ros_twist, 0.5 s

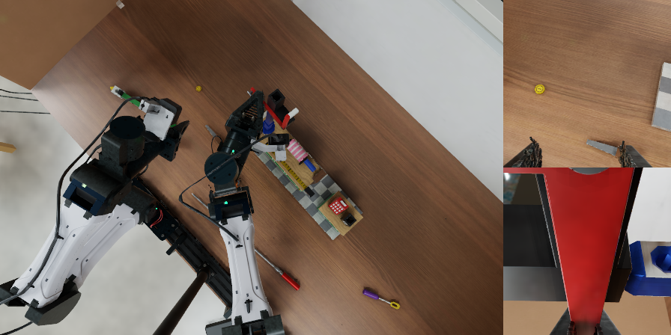R 388 200 301, 92 40 -1, 0 0 -100, 10. L 236 309 229, 76 20 -62, 26 -97 0, 39. Camera 236 56 911, 7 8 -99, 72 -69 -1

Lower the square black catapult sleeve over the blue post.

right_twist: {linear: {x: -0.016, y: 0.017, z: 0.001}, angular: {x: -0.01, y: 0.02, z: 0.04}}
right_gripper: {position: 0.000}
left_twist: {linear: {x: 0.000, y: 0.000, z: 0.000}, angular: {x: 0.00, y: 0.00, z: 0.00}}
left_gripper: {position: 0.040}
